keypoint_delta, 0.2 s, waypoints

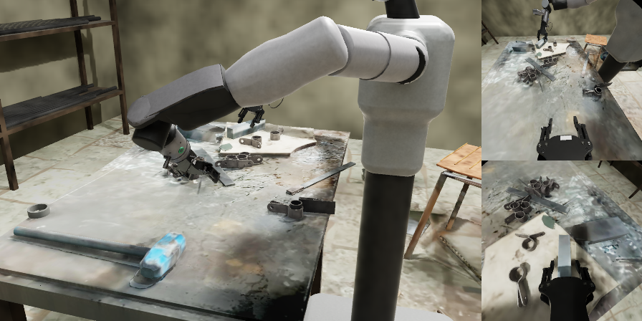R 17 507 1668, -47 76 -45, -71 -2 70, 55. L -95 429 984, 28 71 65, 92 0 -39, 56. Camera 565, 0 37 93, 100 1 0

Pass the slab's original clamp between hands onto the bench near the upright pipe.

R506511501507501498503505507 L500500500505500500497500503
